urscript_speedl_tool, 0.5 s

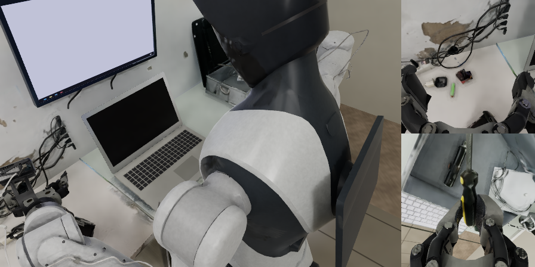R 219 618 1174, -20 94 29, -1 -30 95, 19. L -424 565 425, -57 28 77, 80 2 59, 120. Camera 786, 0 67 74, 100 0 0

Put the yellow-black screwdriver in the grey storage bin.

speedl(in_tool([-0.055, 0.077, 0.075, -0.04, 0.04, 0.06]), a=5) # right
rq_move(255) # right
speedl(in_tool([0.000, 0.000, 0.000, 0.00, 0.00, 0.00]), a=5) # left
rq_move(0) # left
